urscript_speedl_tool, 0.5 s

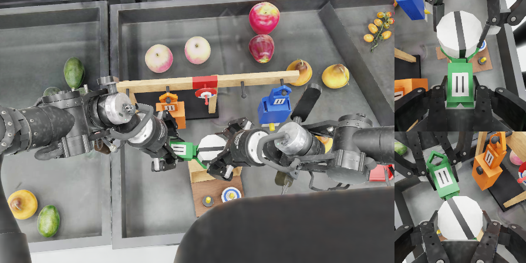R 35 831 243, -53 82 21, 41 3 91, 68. L -43 838 244, 43 90 -1, -3 1 -100, 39. Camera 1053, 0 94 33, 100 0 0

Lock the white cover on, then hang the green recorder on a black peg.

speedl(in_tool([0.000, 0.000, 0.000, -0.13, -0.02, 0.27]), a=5) # right
rq_move(90) # right
speedl(in_tool([0.000, 0.000, 0.000, 0.00, 0.00, 0.00]), a=5) # left
rq_move(255) # left
